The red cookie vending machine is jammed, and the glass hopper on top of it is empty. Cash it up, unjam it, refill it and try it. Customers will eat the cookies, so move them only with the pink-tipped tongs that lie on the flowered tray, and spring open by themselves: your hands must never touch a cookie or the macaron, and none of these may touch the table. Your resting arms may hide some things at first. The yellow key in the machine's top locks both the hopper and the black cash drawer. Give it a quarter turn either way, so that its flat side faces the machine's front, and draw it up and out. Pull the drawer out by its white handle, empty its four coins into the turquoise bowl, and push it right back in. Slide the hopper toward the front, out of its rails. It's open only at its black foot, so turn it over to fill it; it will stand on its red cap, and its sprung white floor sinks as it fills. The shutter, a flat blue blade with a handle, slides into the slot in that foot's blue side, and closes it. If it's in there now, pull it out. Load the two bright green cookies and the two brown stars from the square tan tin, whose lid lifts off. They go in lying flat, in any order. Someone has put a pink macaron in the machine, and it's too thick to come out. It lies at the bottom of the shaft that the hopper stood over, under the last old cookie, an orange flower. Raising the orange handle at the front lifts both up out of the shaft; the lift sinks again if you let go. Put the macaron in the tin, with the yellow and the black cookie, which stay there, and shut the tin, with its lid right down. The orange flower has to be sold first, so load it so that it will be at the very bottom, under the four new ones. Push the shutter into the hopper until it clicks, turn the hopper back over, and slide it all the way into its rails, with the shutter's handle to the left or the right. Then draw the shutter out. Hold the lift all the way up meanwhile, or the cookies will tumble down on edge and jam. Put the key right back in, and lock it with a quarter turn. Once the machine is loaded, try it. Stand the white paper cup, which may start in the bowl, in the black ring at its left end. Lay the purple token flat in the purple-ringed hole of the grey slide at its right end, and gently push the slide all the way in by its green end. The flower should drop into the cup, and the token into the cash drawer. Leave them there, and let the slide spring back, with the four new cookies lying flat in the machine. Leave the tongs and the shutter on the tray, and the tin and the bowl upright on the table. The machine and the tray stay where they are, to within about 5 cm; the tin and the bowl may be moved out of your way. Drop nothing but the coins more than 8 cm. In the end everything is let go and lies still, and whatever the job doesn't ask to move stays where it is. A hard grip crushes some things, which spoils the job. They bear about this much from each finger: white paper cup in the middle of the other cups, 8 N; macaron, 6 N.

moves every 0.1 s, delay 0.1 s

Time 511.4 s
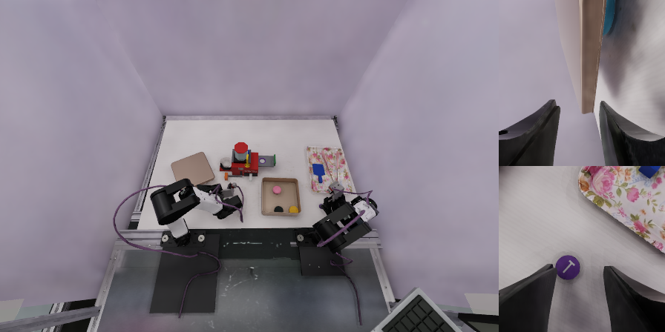C559 R596730335462563568586498551043 L443721352454524586512597479040

R492514497498499503500
R491514497498500504500
R490513496497500504500
R490511496497500504500
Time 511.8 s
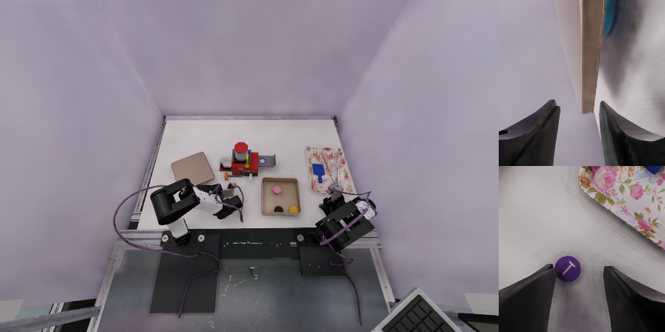C559 R595733335461563567586498551043 L443721352454524586512597479040

R491508496498499503491
R491508496498499503491
R491507496498499503493
R491507496498500503500
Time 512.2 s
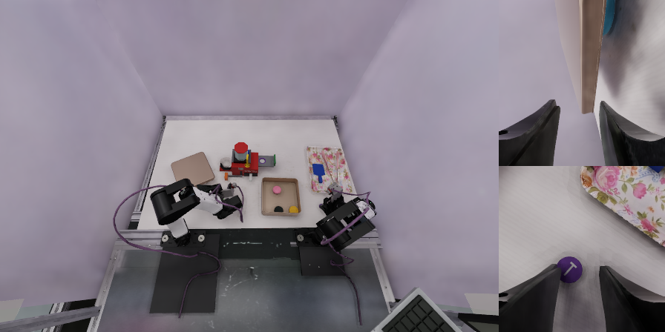C559 R595733335461563567586499551035 L443721352454524586512597479040

R492506496498500503500
R494504497
R498502499499500501488
R499501500499500501488
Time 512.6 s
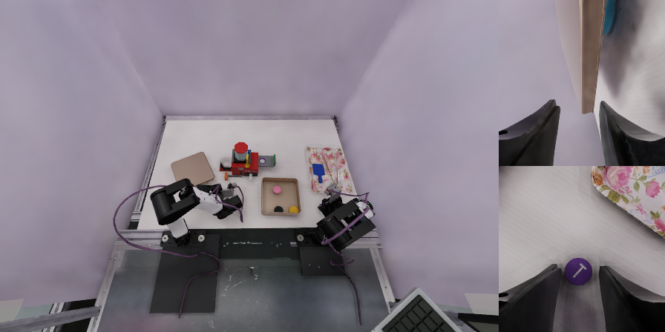C559 R593735334459563566586501551032 L443721352454524586512597479040

R500500500499500500491
hold
hold
hold
